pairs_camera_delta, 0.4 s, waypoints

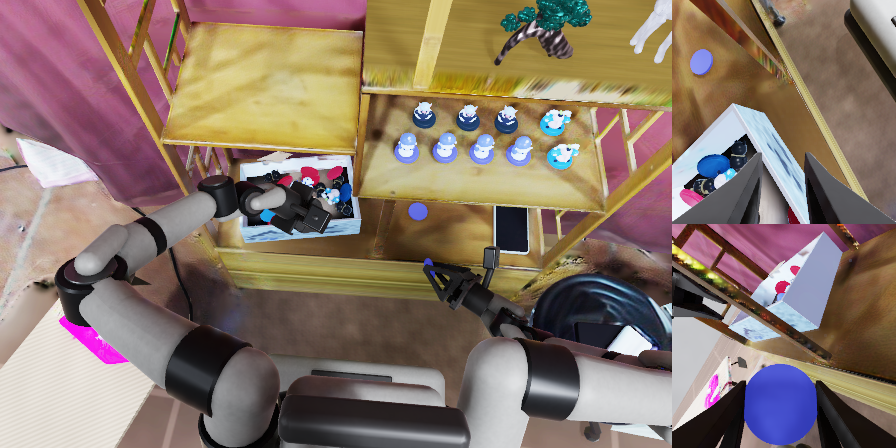R 202 93 1079, -75 -52 40, 50 -6 86, 43. L -33 -1 1081, 62 38 69, -48 88 -5, 26. Camera 1135, 1 -41 -91

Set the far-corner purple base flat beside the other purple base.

R: position x=+47 y=-21 z=+38 rotation rx=+0.2 ry=+16.4 rz=-7.7 grip=-5 | L: position x=-27 y=-40 z=+35 rotation rx=+3.4 ry=-10.5 rz=+12.2 grip=-1
